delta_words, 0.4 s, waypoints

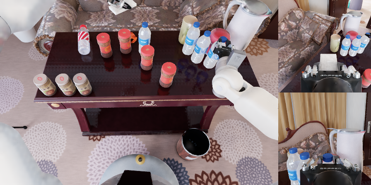R 391 566 609, 25 18 95, 96 6 -26, 29. L -53 421 649, 61 66 44, 59 0 -81, 50. Camera 764, 0 87 50, 100 0 0

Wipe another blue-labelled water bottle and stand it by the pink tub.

R right 1 down 2 near 1 tipaway 0 close 29 L right 0 tipaway 0 close 43
